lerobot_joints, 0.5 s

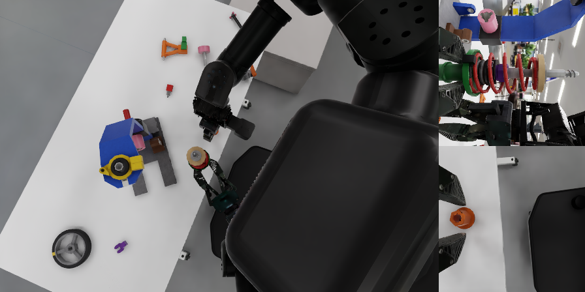R joints -51 -51 99 -102 52 -16 55, 264 -186 19, 0 1 -100, 8 100 1, 41. L joints 4 15 -64 -51 -2 -58 31, 254 -56 111, 82 -57 1, -57 -82 2, 26. Camera 161 16 958, 7 -16 -98, -93 -38 0
{"right_j1.pos": -50.8, "right_j2.pos": -50.8, "right_j3.pos": 98.7, "right_j4.pos": -102.0, "right_j5.pos": 52.5, "right_j6.pos": -15.7, "right_j7.pos": 55.0, "right_grip.pos": 43, "left_j1.pos": 3.9, "left_j2.pos": 15.2, "left_j3.pos": -63.9, "left_j4.pos": -51.0, "left_j5.pos": -1.6, "left_j6.pos": -57.8, "left_j7.pos": 31.3, "left_grip.pos": 27}

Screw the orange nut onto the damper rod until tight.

{"right_j1.pos": -50.8, "right_j2.pos": -50.8, "right_j3.pos": 98.7, "right_j4.pos": -102.0, "right_j5.pos": 52.5, "right_j6.pos": -15.7, "right_j7.pos": 55.0, "right_grip.pos": 0, "left_j1.pos": 3.9, "left_j2.pos": 15.2, "left_j3.pos": -63.9, "left_j4.pos": -51.0, "left_j5.pos": -1.6, "left_j6.pos": -57.8, "left_j7.pos": 31.3, "left_grip.pos": 0}
